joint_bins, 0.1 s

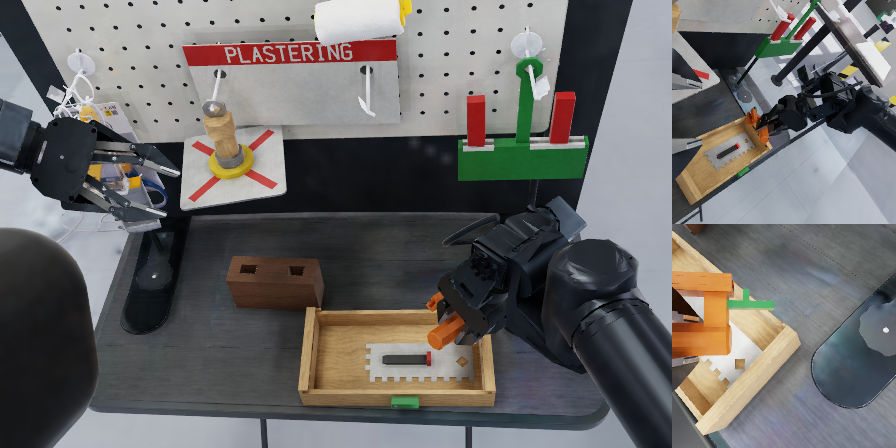R joints -26 -37 36 -78 -137 24 -68, 473 -227 114, 15 24 -96, -72 -64 -27, 24. L joints -63 56 -70 -99 24 -7 -54, 475 83 377, 6 -82 -57, -82 28 -50, 38. Camera 9 -202 883, 63 14 -76, 8 -99 -12

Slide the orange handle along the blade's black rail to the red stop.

132 133 124 123 126 113 126 25 128 122 130 143 107 92 132 91
